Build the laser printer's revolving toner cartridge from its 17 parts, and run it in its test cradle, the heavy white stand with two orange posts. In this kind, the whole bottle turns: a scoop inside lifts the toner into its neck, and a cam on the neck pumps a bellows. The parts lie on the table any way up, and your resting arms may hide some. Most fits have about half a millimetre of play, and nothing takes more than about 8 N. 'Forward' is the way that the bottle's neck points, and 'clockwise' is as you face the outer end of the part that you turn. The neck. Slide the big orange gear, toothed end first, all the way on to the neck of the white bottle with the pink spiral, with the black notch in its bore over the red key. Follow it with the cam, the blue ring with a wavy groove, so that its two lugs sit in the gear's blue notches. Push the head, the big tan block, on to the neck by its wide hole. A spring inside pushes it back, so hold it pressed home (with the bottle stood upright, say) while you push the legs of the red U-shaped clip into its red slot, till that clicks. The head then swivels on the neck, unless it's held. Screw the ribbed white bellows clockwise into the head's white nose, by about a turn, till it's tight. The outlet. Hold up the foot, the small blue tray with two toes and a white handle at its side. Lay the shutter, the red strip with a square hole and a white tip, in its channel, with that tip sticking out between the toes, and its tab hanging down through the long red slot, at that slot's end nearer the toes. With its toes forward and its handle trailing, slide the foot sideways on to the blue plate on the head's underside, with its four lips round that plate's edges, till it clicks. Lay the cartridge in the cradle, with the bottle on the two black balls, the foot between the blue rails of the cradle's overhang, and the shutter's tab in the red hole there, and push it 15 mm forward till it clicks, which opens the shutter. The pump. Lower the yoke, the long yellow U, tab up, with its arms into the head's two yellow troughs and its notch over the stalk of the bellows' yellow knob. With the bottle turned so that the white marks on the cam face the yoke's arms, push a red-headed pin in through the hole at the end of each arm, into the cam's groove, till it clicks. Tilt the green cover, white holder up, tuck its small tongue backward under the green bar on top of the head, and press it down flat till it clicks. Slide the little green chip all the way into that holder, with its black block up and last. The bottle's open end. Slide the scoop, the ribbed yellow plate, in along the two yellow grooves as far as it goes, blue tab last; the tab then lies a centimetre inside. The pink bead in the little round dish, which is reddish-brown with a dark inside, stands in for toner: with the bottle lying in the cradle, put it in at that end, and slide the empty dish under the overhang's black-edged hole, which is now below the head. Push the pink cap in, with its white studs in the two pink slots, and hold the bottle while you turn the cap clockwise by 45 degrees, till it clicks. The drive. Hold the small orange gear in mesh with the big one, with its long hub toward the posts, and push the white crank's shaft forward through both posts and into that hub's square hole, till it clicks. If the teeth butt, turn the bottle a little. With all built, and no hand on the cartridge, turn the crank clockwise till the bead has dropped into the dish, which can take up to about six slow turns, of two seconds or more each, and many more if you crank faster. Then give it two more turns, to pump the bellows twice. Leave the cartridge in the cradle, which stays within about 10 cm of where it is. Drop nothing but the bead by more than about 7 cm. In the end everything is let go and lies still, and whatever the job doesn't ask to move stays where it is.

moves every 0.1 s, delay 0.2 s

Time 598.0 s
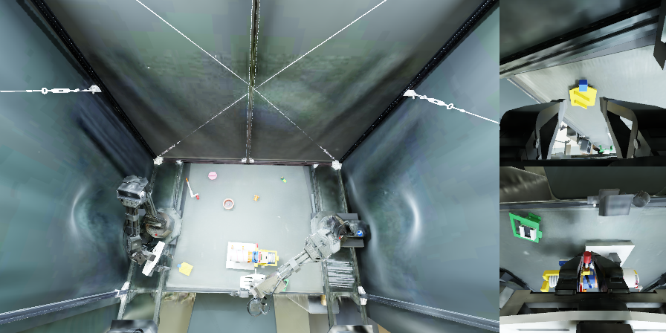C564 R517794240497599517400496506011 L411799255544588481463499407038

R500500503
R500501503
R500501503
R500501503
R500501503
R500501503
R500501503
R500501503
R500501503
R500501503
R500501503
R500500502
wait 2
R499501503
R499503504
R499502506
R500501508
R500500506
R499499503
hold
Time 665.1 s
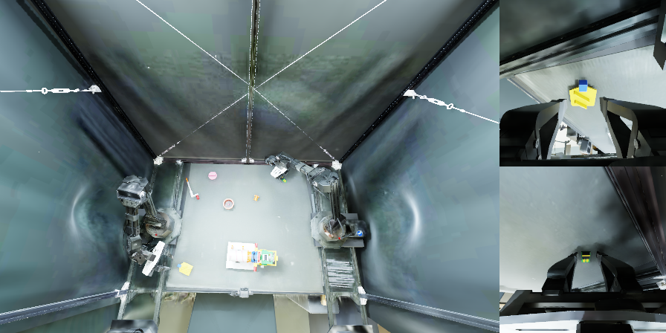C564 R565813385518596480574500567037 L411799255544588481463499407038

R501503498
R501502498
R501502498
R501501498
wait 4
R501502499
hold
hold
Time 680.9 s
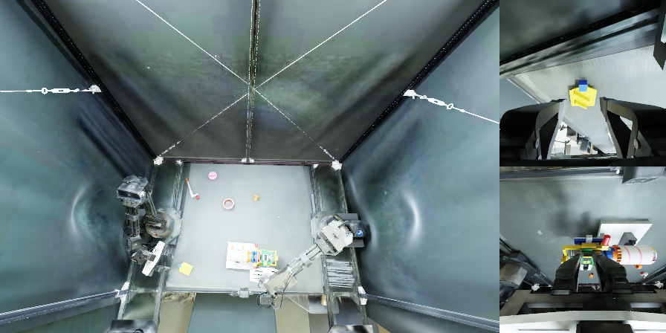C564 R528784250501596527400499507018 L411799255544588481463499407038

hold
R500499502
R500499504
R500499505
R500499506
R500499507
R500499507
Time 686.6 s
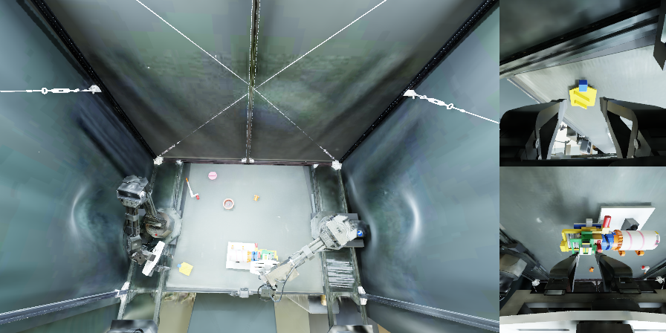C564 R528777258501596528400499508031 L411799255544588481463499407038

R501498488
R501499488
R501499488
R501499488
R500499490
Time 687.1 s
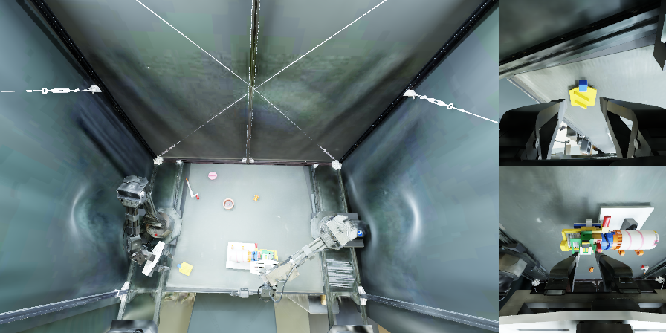C564 R529777257501596527400499508031 L411799255544588481463499407038

R500500494
R500501498
R499500498
hold
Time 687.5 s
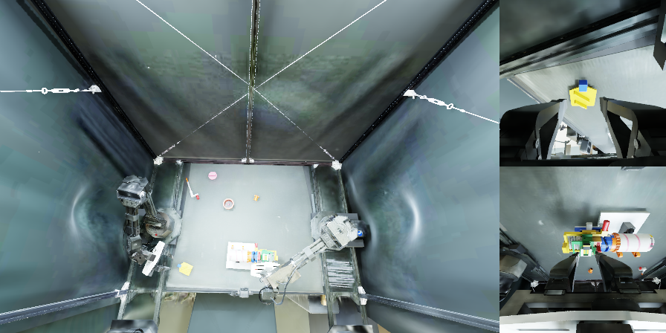C564 R529776255500597526400498506031 L411799255544588481463499407038

hold
hold
hold
R501502499
R500502499
R500502500
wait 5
R499485497
R498469493
R489456491495503499500
R480451490491505499500
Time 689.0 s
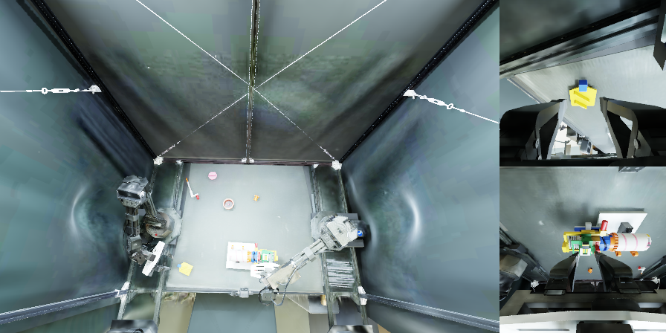C564 R528773254500597526400498506031 L411799255544588481463499407038

R472466495485507497500
R468482501482509496500
R466496504480511497500
R467502503479511498500
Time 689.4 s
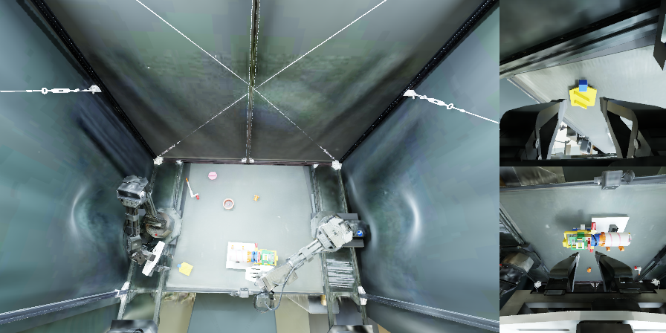C564 R522759249503599514401502510031 L411799255544588481463499407038

R466506503479510499500
R466507503478510499500
R465507506478511500500
R464508508479511500500
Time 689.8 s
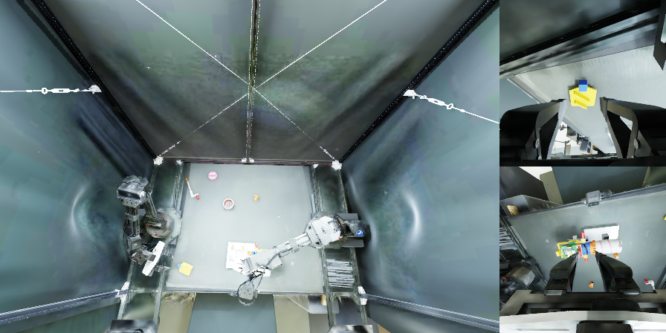C564 R511760249507599489403509521031 L411799255544588481463499407038

R464507510479512501500
R464507511479512502500
R464507514480513502500
R463506516480514503500
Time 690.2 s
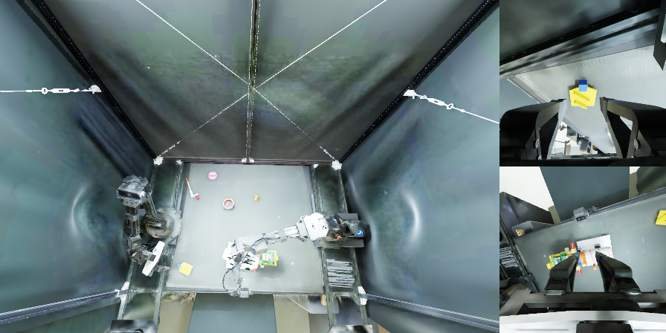C564 R499763251504593464406516530031 L411799255544588481463499407038

R464506519480515503500
R463506521481516503500
R464508525482516503500
R465507526482516503500
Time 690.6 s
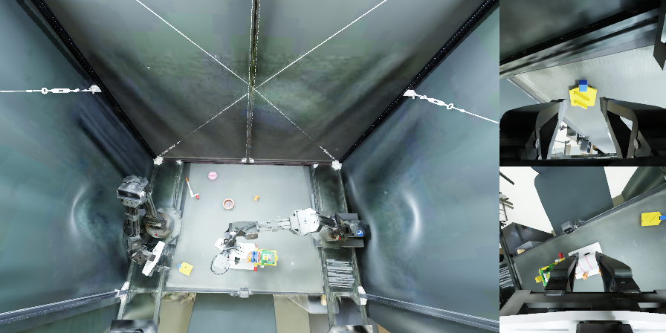C564 R486766256495583444411523541031 L411799255544588481463499407038

R476501520488511503500
R478504521489511503500
R475506523487513503500
R479506520489511502500
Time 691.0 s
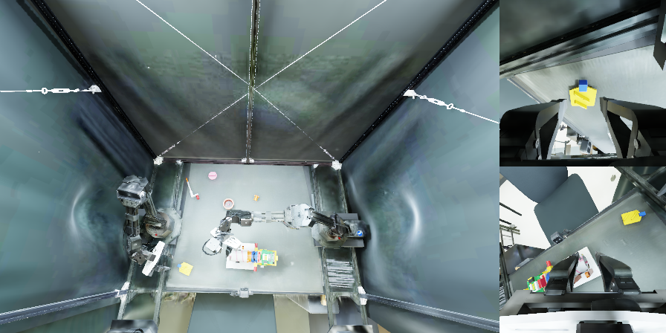C564 R476770264484572432418529550031 L411799255544588481463499407038

R480510527490512501500
R479512530489514502500
R481513528490513501500
R483516530491513501500
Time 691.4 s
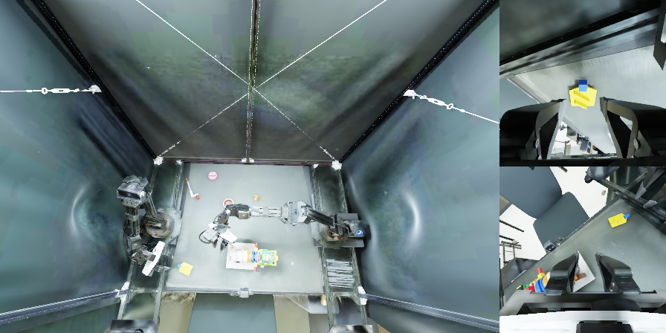C564 R468773271473562427424533556031 L411799255544588481463499407038

R484521530491513501500
R485523530491513500500
R490515523493510500500
R495515518496507500500
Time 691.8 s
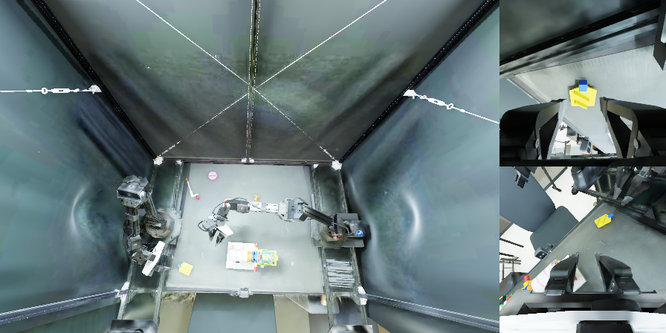C564 R461780280462554425431538562031 L411799255544588481463499407038

R497515513497506500500
R499516511497505500500
R499513511498504500500
R500511511498504499500
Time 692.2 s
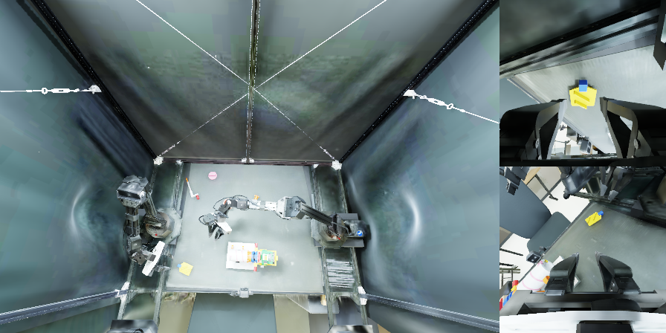C564 R459786284456551426436541565031 L411799255544588481463499407038

R499509511498504499500
R499507510498504500500
R500506510499503500500
R500506510499503500500
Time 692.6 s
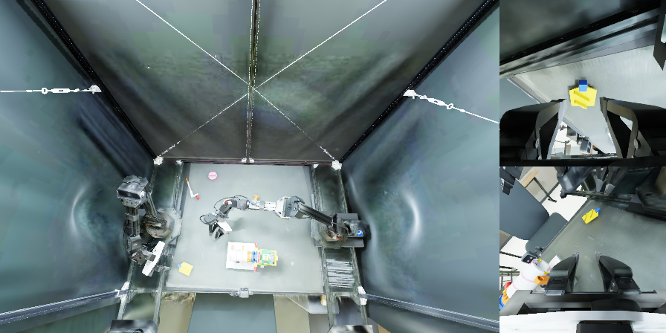C564 R459790286455550426438542566031 L411799255544588481463499407038

R500506510499503500500
R500503509499503500500
R501501508
R501499508
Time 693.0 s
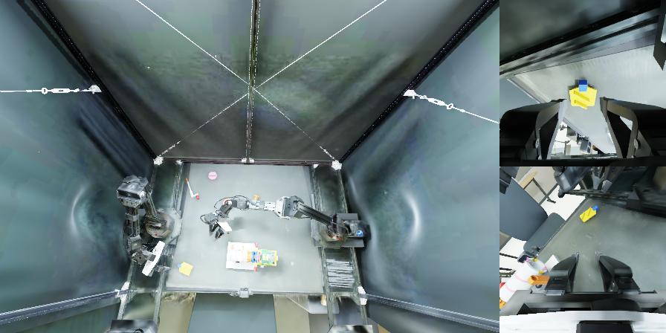C564 R458793287453550427439542567031 L411799255544588481463499407038

R501498506
R501498507
R500498507
R500498507
R500498507
R500497507
R500497507
R500497506
R500497504
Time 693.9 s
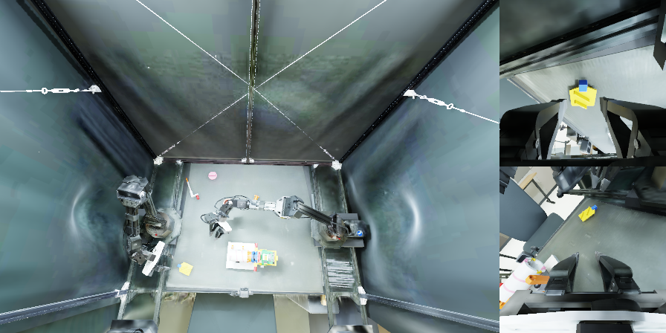C564 R458794287453550427440542568031 L411799255544588481463499407038

R500497504
R500497504
R500497504
R500497504
R501497503
R501497502
R500496501
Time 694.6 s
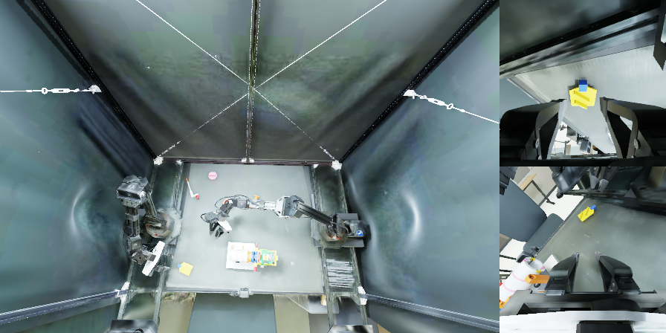C564 R458794288453549427440543568031 L411799255544588481463499407038

R499495500
R499495500
R499495500
R499495500
R499495500
R499495500
R499495500
R499495501 L506510499
R500496500 L511518498
R500496500 L512519499
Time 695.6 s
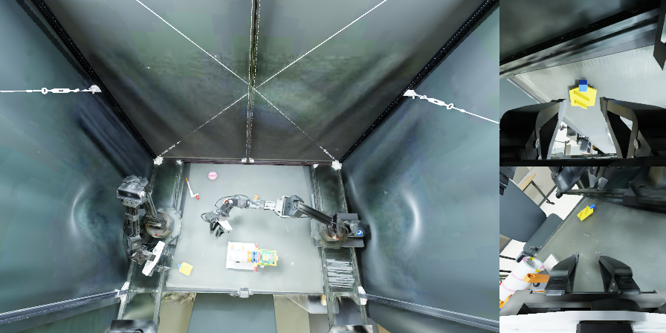C564 R459794289452549427441543568031 L411799255544588481463498407038

R500497500 L512517501500499500495
L510515501500500500495
L508514501
L506510501
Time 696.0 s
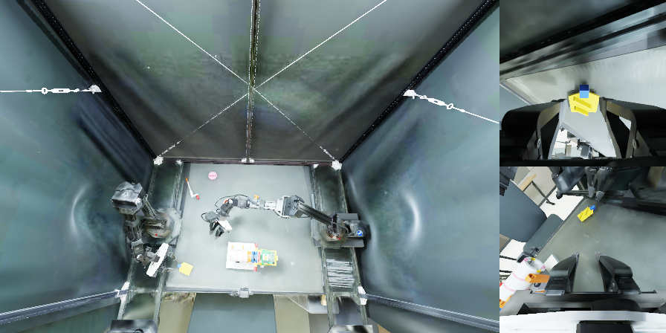C564 R458794289452549427440543568031 L415805253544588480463498407036

L506508502
L506508502
L506509503
L505509502
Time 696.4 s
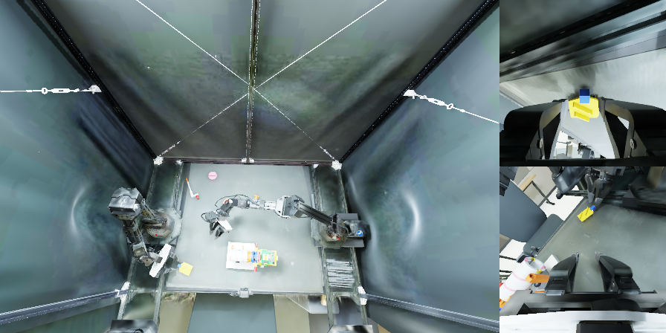C564 R458793289452549427440543568031 L416808253544588480462498407034

L505509503
L504506503
L503503504
L502501504
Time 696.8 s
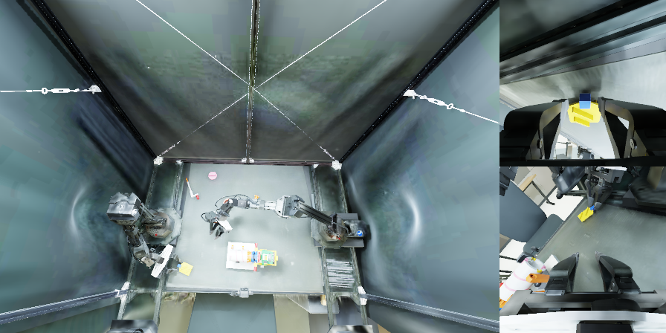C564 R459793289452549427440543568031 L418811252544588480462498407034

L502501504
L502501504
L502501504
L501501504
L501501504
L501501503
L501501503
L501501503
L501500503
L501500503
L501500503
L501500502
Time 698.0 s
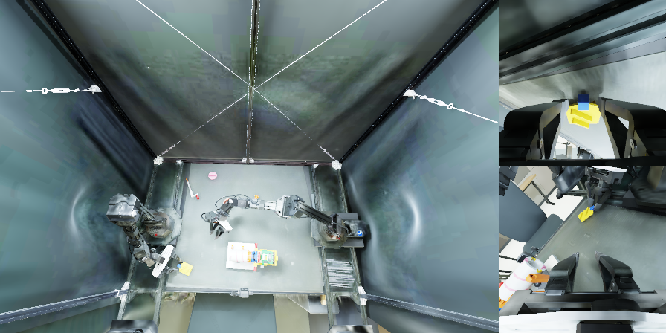C564 R459793289452549427440543568031 L418811252544588480462498407034

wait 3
L501501503499499501492
L501502504499499501492
L501501503500499500495
hold
hold
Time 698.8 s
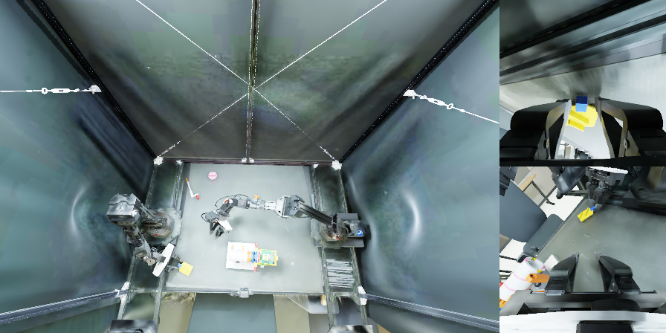C564 R459793289452549427440543568031 L419812253544588481463498407027

hold
hold
L500500500500501500479
L499500500500501500479
L499499499499500500491
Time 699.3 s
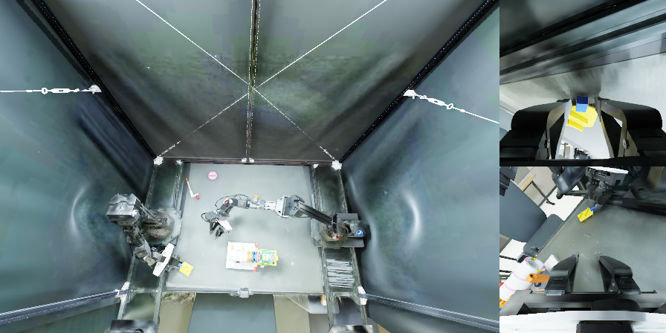C564 R459793289452549427440543568031 L419812254544588481464498407021

L500499500500500500493
L500500500500500500493
L499500499500500500493
hold
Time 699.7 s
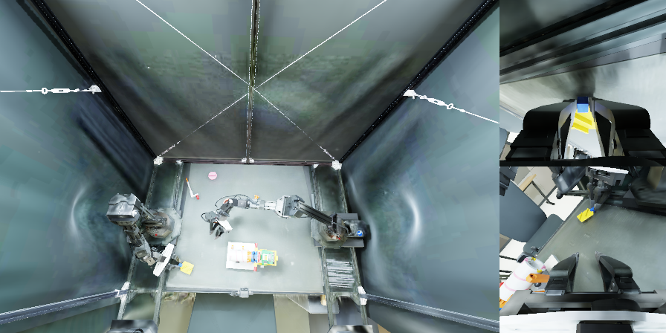C564 R459793289452549427440543568031 L419812254544588481464498407013

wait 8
L500489499
L500478499
L506471498499498501490
L512469498499495502490
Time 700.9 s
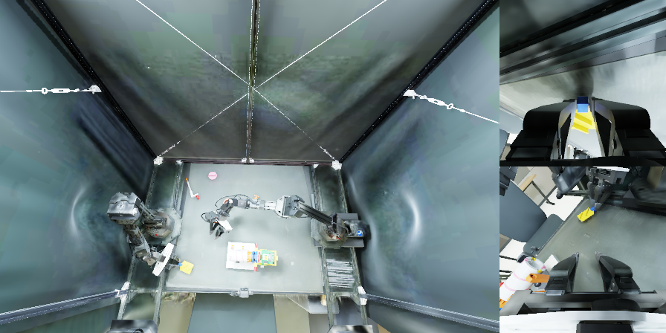C564 R459793289452549427440543568031 L419810254544588482463500407013

L526475500500490503490
L536482502501487504490
L536487502500488504490
L536488504499489503490
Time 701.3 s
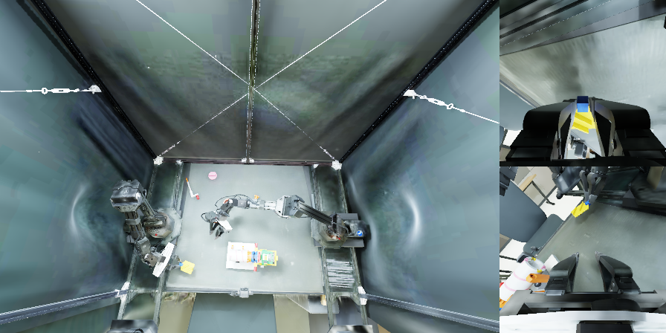C564 R459793289452549427440542568031 L424801255543589485467501406013

L537487506499490503490
L537487506499490503490
L538487509499490502490
L539487512498491501490
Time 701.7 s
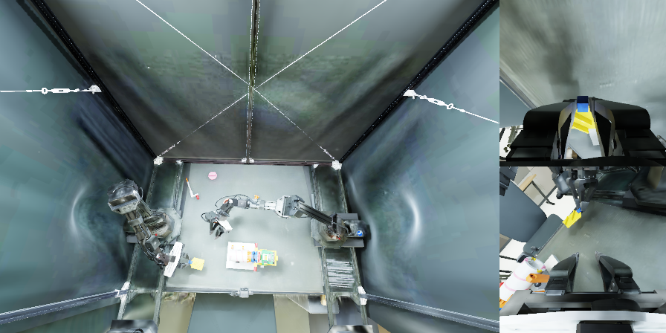C564 R459793289452549427440542568031 L436798257540591492478501402013

L537487513498492501490
L535487512498493500490
L530489510498494500490
L526490509498495499490
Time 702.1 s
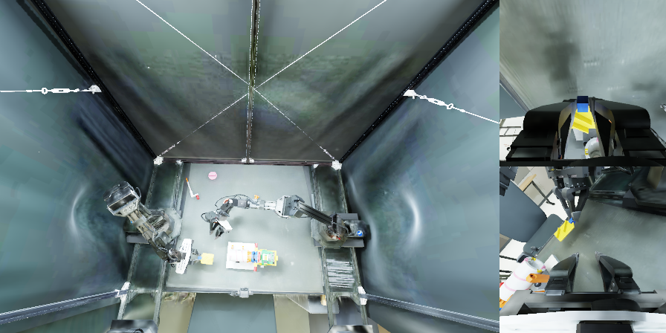C564 R459793289452549427440542568031 L448794262539592496488501401013

L522491507498496499490
L518492505498498499490
L517493502
L516495500
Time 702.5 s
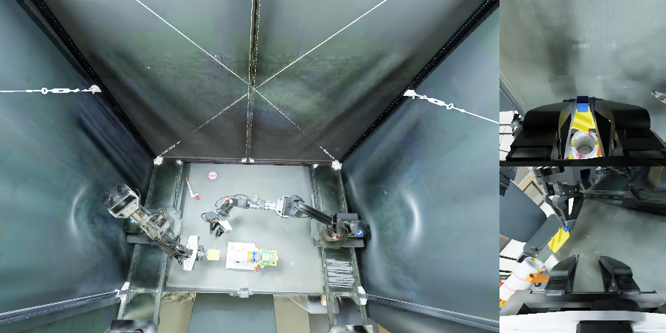C564 R459793289452549427440542568031 L455793266538593498493500400013

L515496499
L514496498
L514496499
L515496498
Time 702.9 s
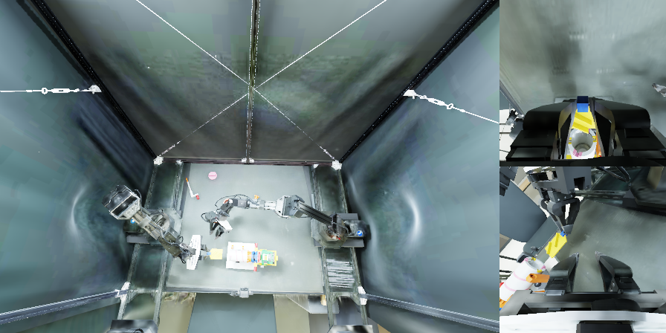C564 R459793289452549427440542568031 L458793267538593497493500400013

L512495499
L509495499
L507495499
L506495499
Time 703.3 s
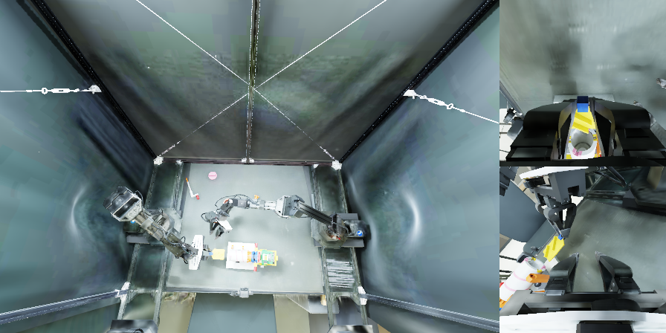C564 R459793289452549427440542568031 L461793266537593497493500400013

L506495499
L506494499
L506494499
L506495499
L506495500
L506494499
L506495500
L506495499
L506495500
L506494500
L506495500
L506495500
L506495500
L506495500
L506495500
L506495500
L505495499
L504496499
L502497499
hold
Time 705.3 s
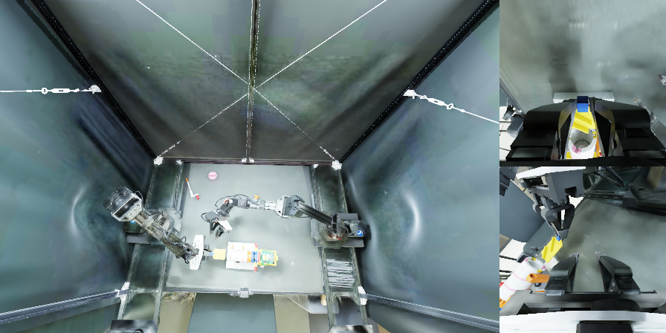C564 R459793289452549427440542568031 L462792266538592497494499400013

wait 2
L505498500
L507498501498499500490
L507499501
L507500500
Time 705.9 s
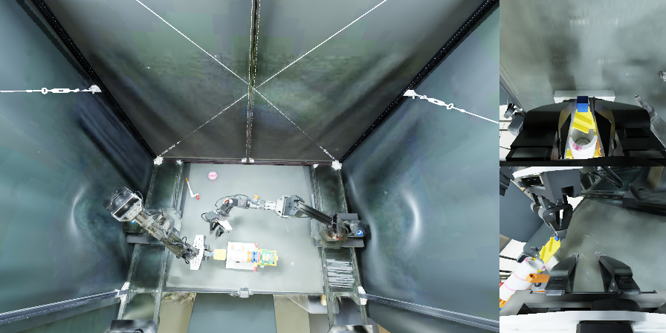C564 R459793289452549427440542568031 L463791266539592496493499400013

L507501499
L508501500
L506501500
L503501500
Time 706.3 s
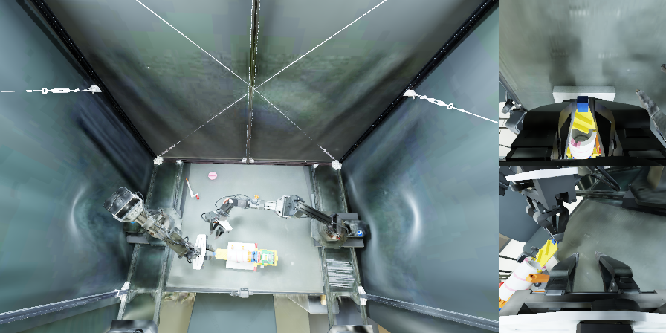C564 R459793289452549427440542568031 L465791266539592495494498400013

hold
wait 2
L500502497499500500490
L501503495497500500490
L501502496
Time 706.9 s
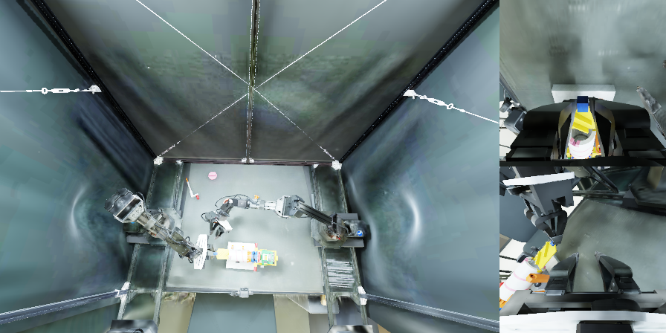C564 R459793289452549427440542568031 L467791266539592495494497400013

hold
hold
hold
hold
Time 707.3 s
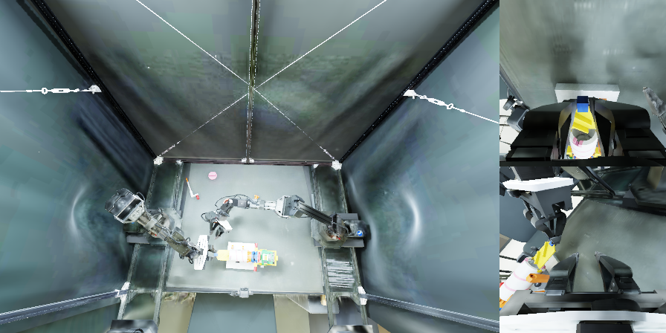C564 R459793289452549427440542568031 L467791265539592493494495400013

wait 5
L501500501
L503501501
L505500500
L506500499
L508498498
L509497498
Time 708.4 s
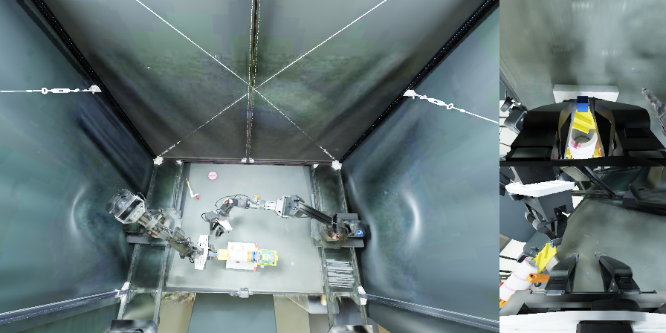C564 R459793289452549427440542568031 L468792266538592493494495400013

L500500500500500500490
L500500500
hold
hold
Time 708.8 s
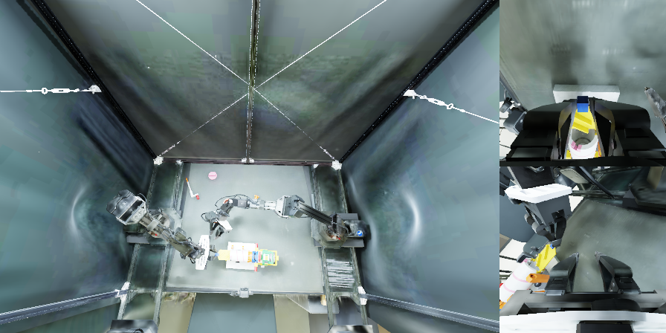C564 R459793289452549427440542568031 L468793265537592493494495400013

hold
L500498500
L500496499
L500495500
L500494499
L501494498
L501495498
L501496498
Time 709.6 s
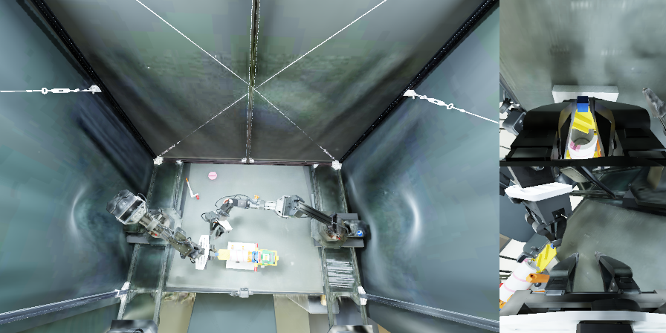C564 R459793289452549427440542568031 L468793266537593494494496400013

L502495498
L502495498
L501496498
L501495498
L502495498
L501495498
L501495498
L501495498
L502495498
L502495498
L501496498
L501496498
L502495498
L502495498
L501496498
L501496498
L501496498
L501496498
L501496498
L501496498
L501496498
L501496498
L501496497
L501494496499501497490
L501494495
L500496496
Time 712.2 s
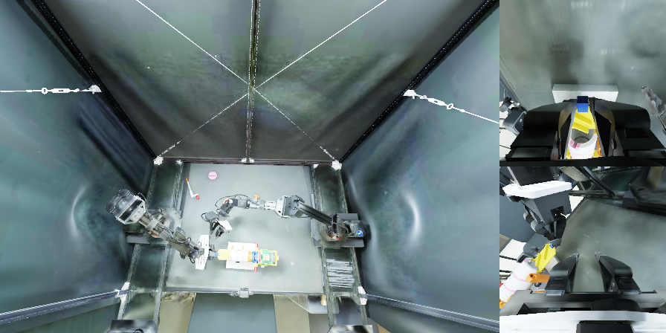C564 R459793289452549427440542568031 L468792266538592494494496400013

L499498498
L499499498
L499499498
L499498498
